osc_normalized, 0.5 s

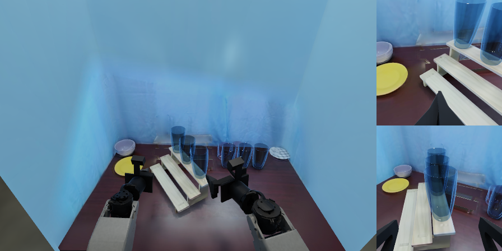R 620 -47 262, 89 43 -17, 44 -90 0, 88. L 698 225 195, 95 -15 -27, -16 -99 0, 0. Base. Head 0 31. Camera 149 62 743, 86 0 -52, 0 -100 0

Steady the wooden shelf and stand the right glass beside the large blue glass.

[0.000, 0.000, 0.000, 0.000, 0.000, 0.000, -0.96, 0.000, 0.000, 0.000, 0.000, 0.000, 0.000, 1.00, 0.109, 0.025, 0.000, 0.000, 0.000]
